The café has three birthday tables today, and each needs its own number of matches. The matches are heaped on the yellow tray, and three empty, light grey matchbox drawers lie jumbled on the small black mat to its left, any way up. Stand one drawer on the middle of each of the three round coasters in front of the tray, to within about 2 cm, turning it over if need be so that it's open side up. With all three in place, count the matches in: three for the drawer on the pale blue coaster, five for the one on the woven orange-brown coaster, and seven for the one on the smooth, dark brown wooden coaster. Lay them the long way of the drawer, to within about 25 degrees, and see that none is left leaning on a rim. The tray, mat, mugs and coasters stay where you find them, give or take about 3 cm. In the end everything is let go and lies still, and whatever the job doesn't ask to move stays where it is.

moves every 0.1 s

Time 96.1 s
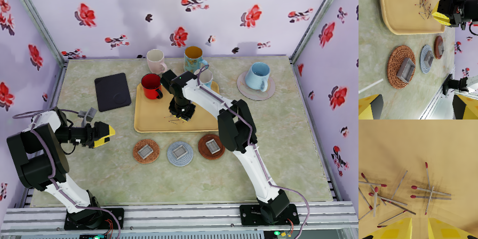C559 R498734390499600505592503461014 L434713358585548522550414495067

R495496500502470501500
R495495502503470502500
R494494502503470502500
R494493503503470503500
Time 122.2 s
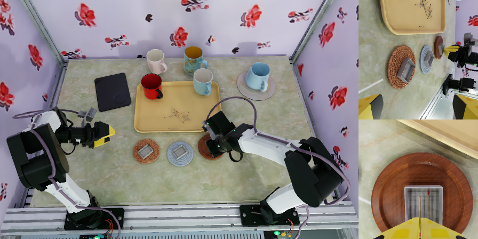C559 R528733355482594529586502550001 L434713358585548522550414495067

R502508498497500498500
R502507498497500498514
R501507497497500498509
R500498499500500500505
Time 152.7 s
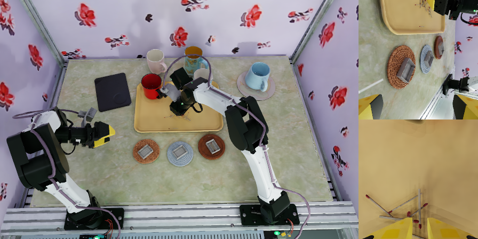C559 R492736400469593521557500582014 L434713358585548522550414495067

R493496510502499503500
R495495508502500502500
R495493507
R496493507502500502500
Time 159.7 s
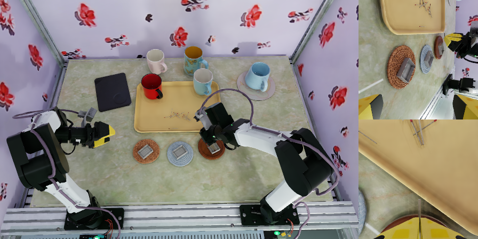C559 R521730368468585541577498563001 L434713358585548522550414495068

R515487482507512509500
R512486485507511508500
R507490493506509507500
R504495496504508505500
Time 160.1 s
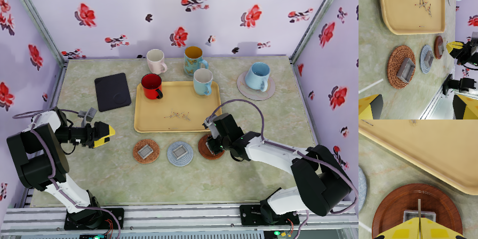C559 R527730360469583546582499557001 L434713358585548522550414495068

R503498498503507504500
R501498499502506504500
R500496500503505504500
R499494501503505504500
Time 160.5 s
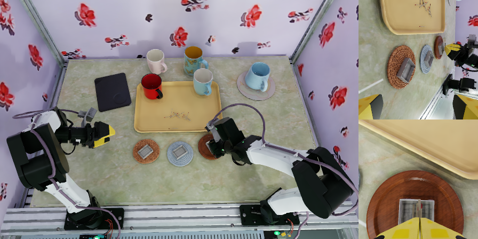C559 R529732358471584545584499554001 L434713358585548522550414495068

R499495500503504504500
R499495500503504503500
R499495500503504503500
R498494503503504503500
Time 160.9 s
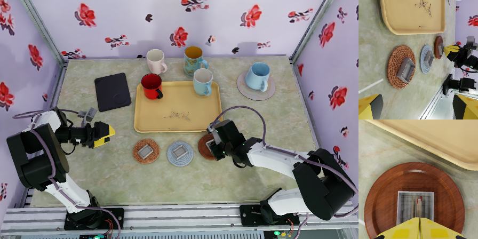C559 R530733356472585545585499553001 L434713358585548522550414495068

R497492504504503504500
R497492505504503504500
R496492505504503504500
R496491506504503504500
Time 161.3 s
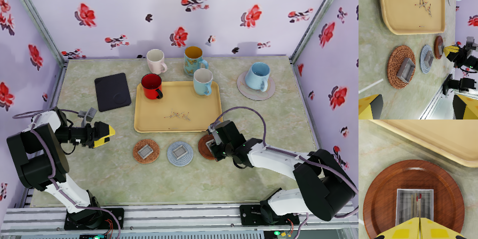C559 R530734356473585546585499552001 L434713358585548522550414495068

R496491506504503504500
R496492505503502503500
R497495503502501502500
R498498502
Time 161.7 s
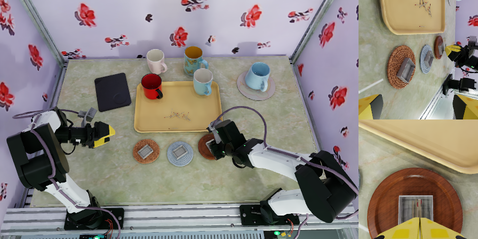C559 R529732357471583548586500551001 L434713358585548522550414495068

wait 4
R501503500499500499500
R503507500498500498500
R504509498497500498500
R504511496497500498500
R504511496497500498500
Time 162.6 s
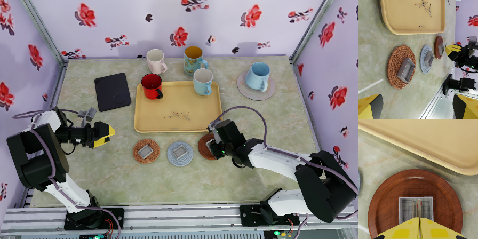C559 R529732357471582549586501550001 L434713358585548522550414495068

R504511496497500498500
R504510496497500498500
R503510496497500498500
R503509497497500498514
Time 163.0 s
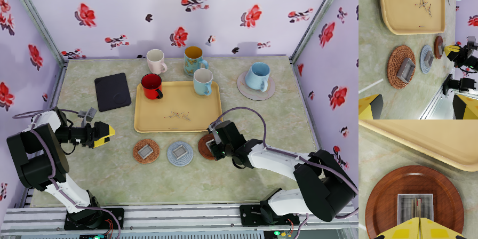C559 R530733357472583547586500550002 L434713358585548522550414495068

R502505498498500498509
R500492501502500501506
R498481504506500504500
R488478514504497503500
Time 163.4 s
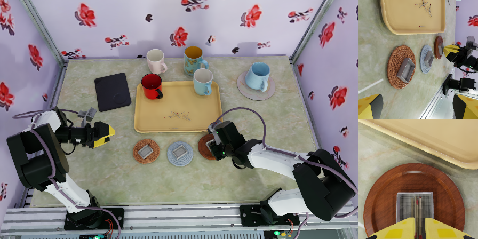C559 R530733357472583548586500550010 L434713358585548522550414495068

R477477523502495501500
R474481526500494500500
R469486529497492497500
R470494525494490494500
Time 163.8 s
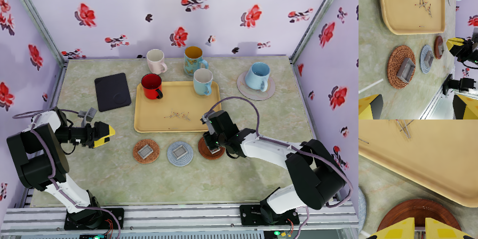C559 R524729365471582549586500551010 L434713358585548522550414495068

R467498526491488493500
R474498516492489494500
R474498514491489494505
R472499514490488493505
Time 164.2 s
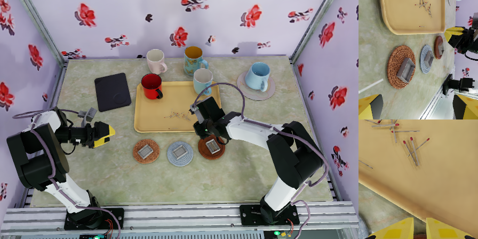C559 R514729376473587542582497557012 L434713358585548522550414495068

R466500520488487493500
R474501512490488494500
R476501509489488493500
R477502507488488492500
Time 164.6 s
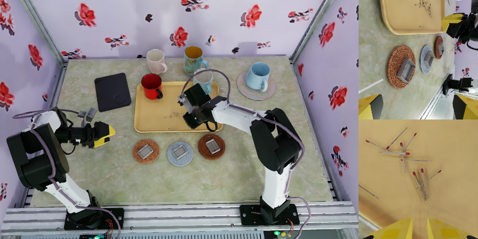C559 R505729385475591535577497563014 L434713358585548522550414495068

R473502512488488493500
R477503507488489493500
R487504496489491494500
R491507492489492494500
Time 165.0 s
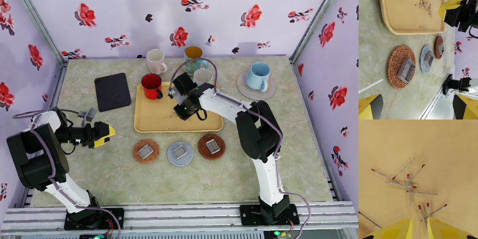C559 R498729392477593529574497568014 L434713358585548522550414495068

R493510491489492494500
R491511494490493495500
R492511494490493496500
R493509492491494496500
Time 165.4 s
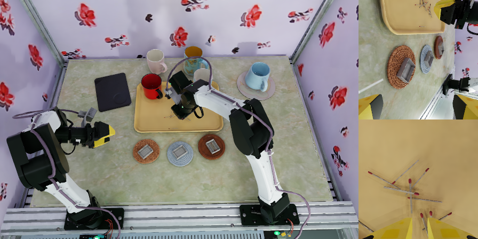C559 R497732393481596523571497570014 L434713358585548522550414495068

R492506493492494497500
R492506493492494497500
R492506493492494497500
R494506491492494497500
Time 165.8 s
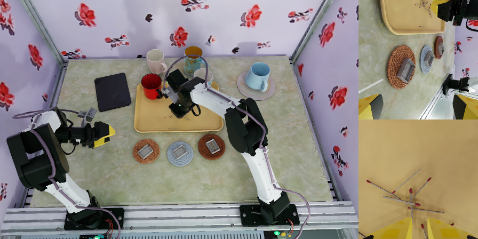C559 R495734395483596520570497571014 L434713358585548522550414495068

R496505489492495498500
R497503488493495499500
R497501488494495499500
R497501489495496499500
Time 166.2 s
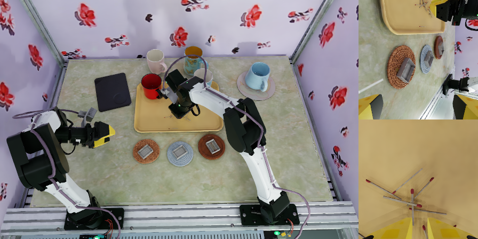C559 R495735394484597518569498572014 L434713358585548522550414495068

R497501490495496499500
R497501491496497500500
R498501493497497500500
R500501496
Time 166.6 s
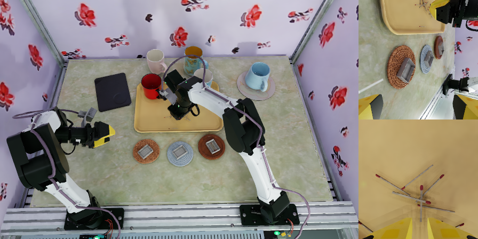C559 R494734392483598514567500574014 L434713358585548522550414495068

R501501498
hold
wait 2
R502503502499504500500
R505506503498507500500
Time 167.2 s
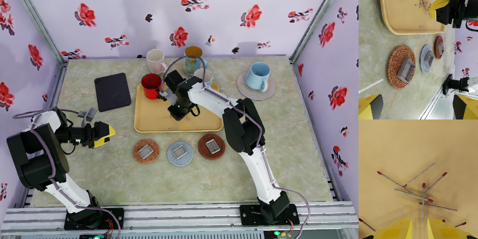C559 R494735392484598513567501575014 L434713358585548522550414495068

R505510502498506499500
R505511502497506499500
R504512501497505499500
R504513501497505499500
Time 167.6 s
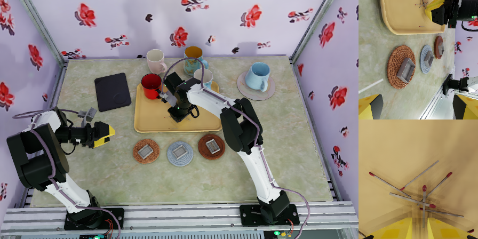C559 R494738391485598511568502574014 L434713358585548522550414495068

R503508501498504499500
R503504502499504500500
R503504502499504500500
R504504502499504500500
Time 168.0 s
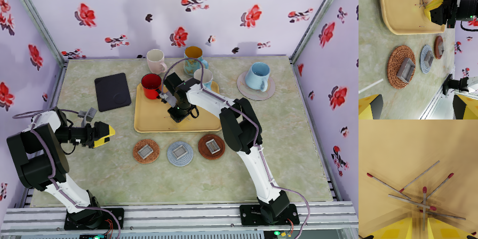C559 R494739391485598511568502574014 L434713358585548522550414495068

R503504501499504500500
R503504501499504500500
R503504501499503500486
R503504500499503499486
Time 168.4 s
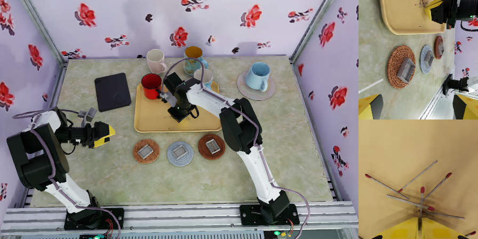C559 R494739392486598511569502572002 L434713358585548522550414495068

R503503500
R502502500
R501494502501500501500
R500486503503500502500
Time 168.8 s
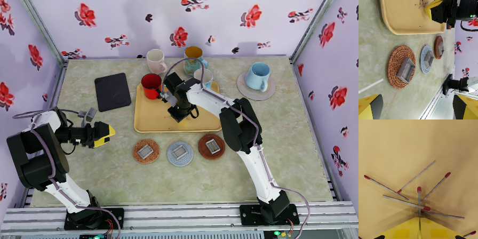C559 R494739392485598511570503571000 L434713358585548522550414495068

R499477499504499503500
R499469495505499503500
R501468490504499503500
R502467487504499503500
R502467489504499503500
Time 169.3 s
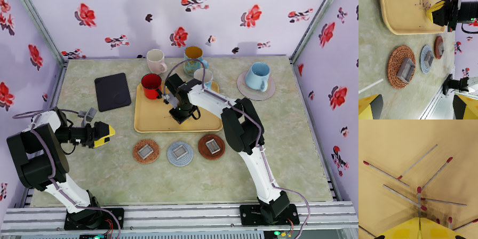C559 R496739389487599509571503571000 L434713358585548522550414495068

R499467490505499503500
R498468491505499503500
R498469490505499503500
R498469490505498503500
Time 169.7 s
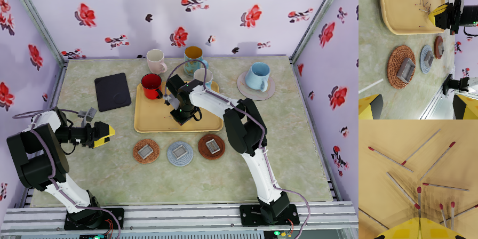C559 R497737386487599508571503570000 L434713358585548522550414495068

R497469491505498503500
R496470494505498504500
R496471496505499504500
R496473496505499503500
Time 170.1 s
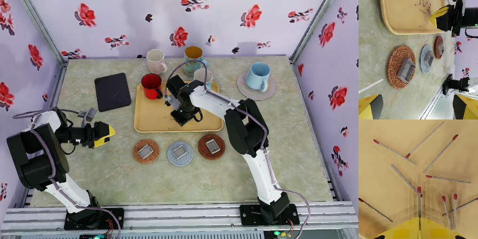C559 R498736385487599508571503570000 L434713358585548522550414495068

R496473497505498503500
R496473497505498503500
R496473497505498503500
R496474498505498503500
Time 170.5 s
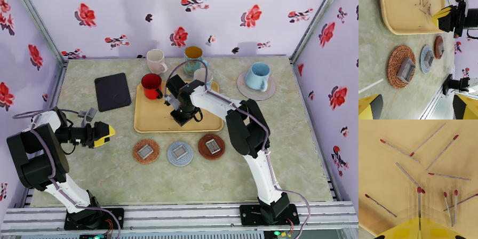C559 R497733384486599510571503570000 L434713358585548522550414495068

R497480500504499503500
R499489501503499501500
hold
R502504500
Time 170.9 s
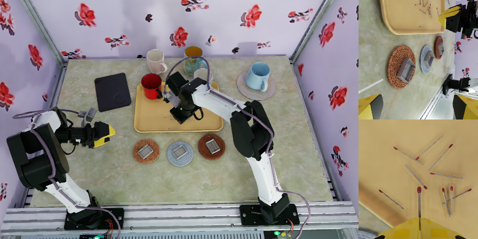C559 R496729384483598513570503571000 L434713358585548522550414495068

R501504500
R501503501
R500501502
R500501502
R500501501
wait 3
R508501495499502499500
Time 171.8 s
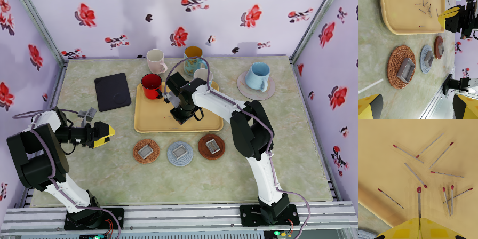C559 R497729384484598512570503571000 L434713358585548522550414495068

R516500489497504498500
R525498480496506498500
R531490476497509498500
R532484474497511498500
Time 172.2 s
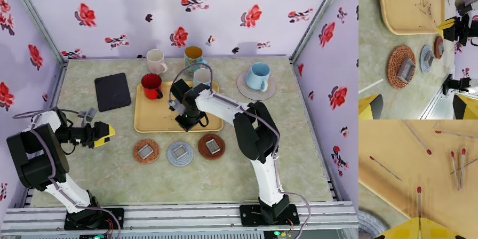C559 R504732375489599506572504570000 L434713358585548522550414495068

R532484476498512499500
R535488476496513498500
R538493474495514496500
R538493473495514496500
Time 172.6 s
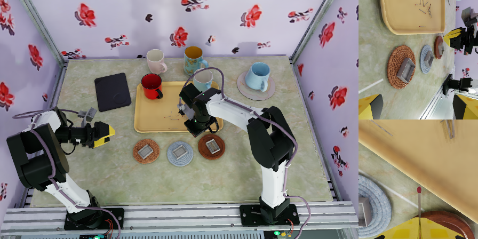C559 R513729367491600504577504564000 L434713358585548522550414495068

R537493472494513496500
R534493473494512496500
R529493478495511496500
R524499481494510495500
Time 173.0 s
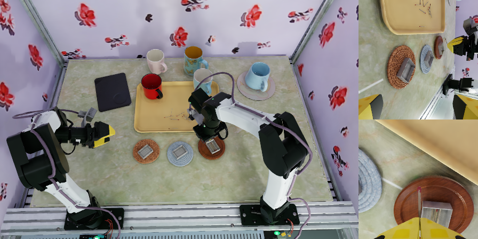C559 R520727361494600501581505558000 L434713358585548522550414495068

R521504484494508495500
R519506486493508495500
R518506488494507495500
R516504490495507495500
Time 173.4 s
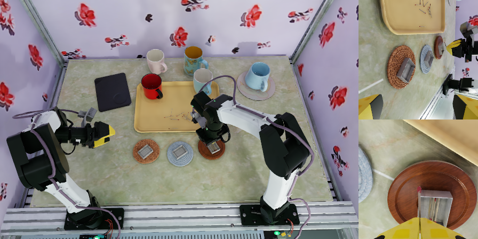C559 R524729358497600497583504555000 L434713358585548522550414495068

R515504489495506495500
R515505489494506495500
R516505489494506495500
R515504490494506496500
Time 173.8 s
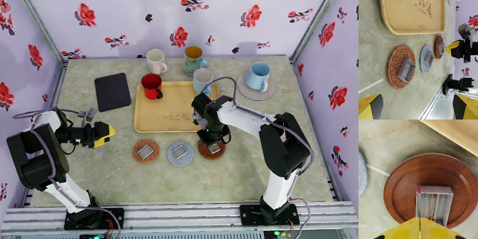C559 R525730356498600495584504554000 L434713358585548522550414495068

R514504491495506496500
R511502492496505496500
R510502493496505497500
R510501493496505497500
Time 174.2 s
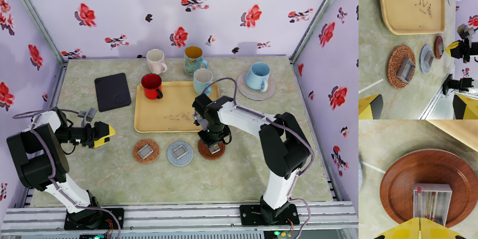C559 R526731356499600494585504553000 L434713358585548522550414495068

R510501493496504497500
R509501494496504497500
R506500496498503498500
R503500497
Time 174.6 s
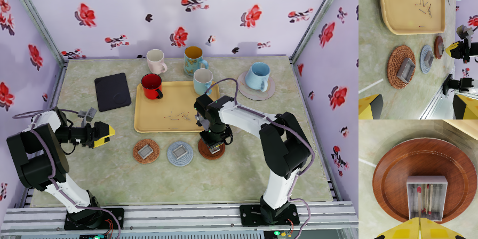C559 R528731355501600491587503550000 L434713358585548522550414495068

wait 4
R501503499499499499500
R502506498498499498500
R501509499497499498500
R500511501496499498500
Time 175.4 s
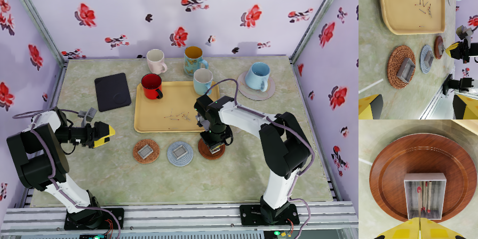C559 R528731354502600491587503549000 L434713358585548522550414495068

R500511501496499498500
R500510501497499498500
R499506502
R498505503
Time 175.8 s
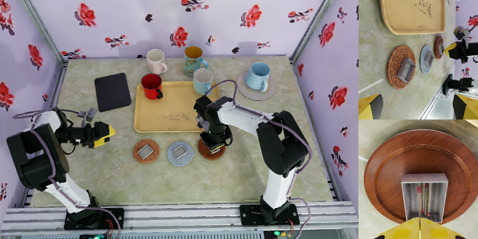C559 R529733354503599489587503549000 L434713358585548522550414495068

R498505503499499500514
R498504503499499500509
R497495505502499502506
R495484508506499504500
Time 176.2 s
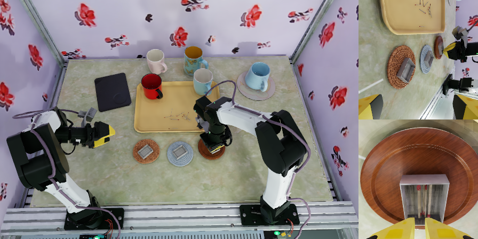C559 R529734353504599488587502549009 L434713358585548522550414495068

R485479519510502506500
R475475529513505508500
R475476529513505508500
R472483532513508507500
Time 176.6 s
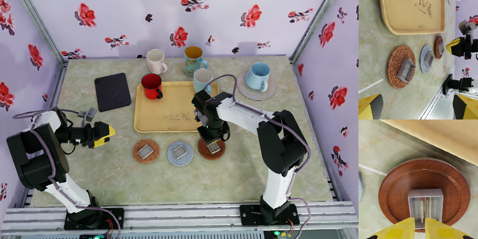C559 R525729359499600495589503546009 L434713358585548522550414495068

R469492534512510505500
R463495541513511505500
R469499532510508504500
R470500532510509505500
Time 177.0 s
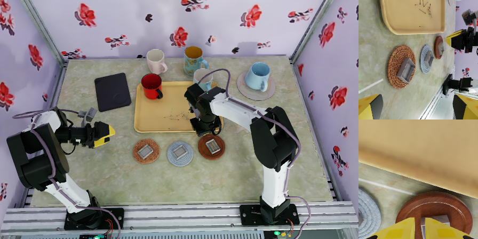C559 R518729368497600502592502539009 L434713358585548522550414495068

R469498534511510505500
R462498541512511506500
R468498532511508505500
R468498532511509505512
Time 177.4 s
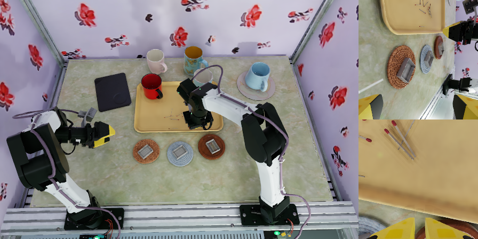C559 R511729377496599509595501530012 L434713358585548522550414495068

R467497535511510505512
R462497542512512505506
R471498530510509504500
R472499529510509504500
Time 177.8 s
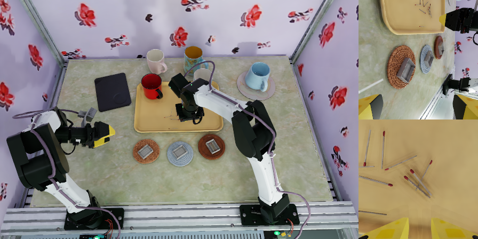C559 R503730386495598517598501521020 L434713358585548522550414495068

R472498529510509504500
R467497534511510505500
R471498529509509504500
R479499518507506503500
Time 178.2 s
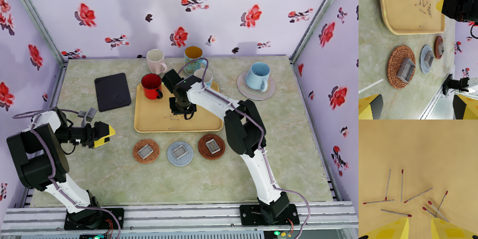C559 R496730395494597525599503513020 L434713358585548522550414495068

R484502513505505502500
R486505511504504501500
R484507512504504501500
R485508510503503500500
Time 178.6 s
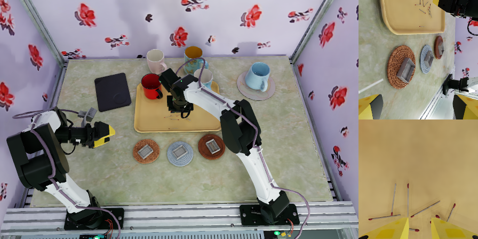C559 R494732398495596527600503509020 L434713358585548522550414495068

R486507508503503500500
R487505507503502501500
R488505507503502501500
R488505507503502501500
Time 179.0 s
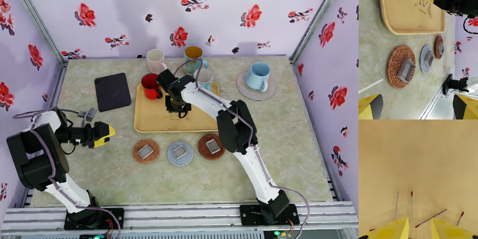C559 R493734400496596527600503507020 L434713358585548522550414495068

R488503507504502501500
R490502505503501501500
R490500503503501501500
R490499503503500501500
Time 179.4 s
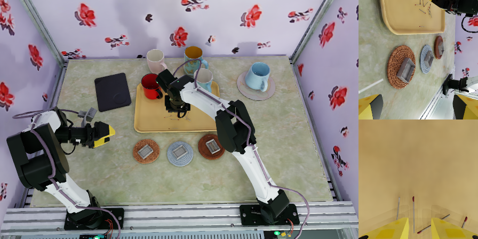C559 R492735400496596527600503506020 L434713358585548522550414495068

R490499503503500501500
R491500503
R492500502
R495500501
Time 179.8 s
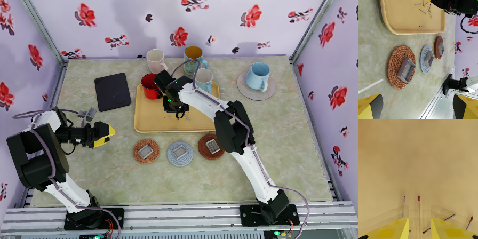C559 R491735400496596528600502506020 L434713358585548522550414495068

R497499503
R498498503
R498499503
R499499503
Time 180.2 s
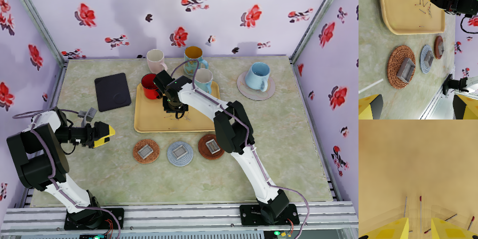C559 R490735400496596529600502506020 L434713358585548522550414495068

R499499502
R499500502
R499500502
hold
hold
